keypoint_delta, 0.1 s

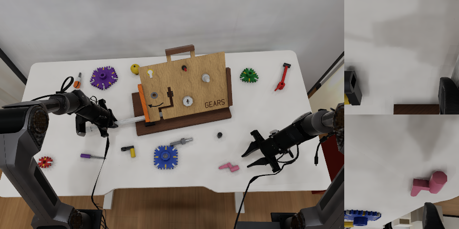R 213 813 192, -61 75 -25, 38 0 -93, 30. L -275 827 344, 27 96 5, -20 0 98, 14. Camera 873, -5 91 41, 100 6 0

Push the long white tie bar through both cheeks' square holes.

R500500500502500496498500504 L507502503502500486495501513
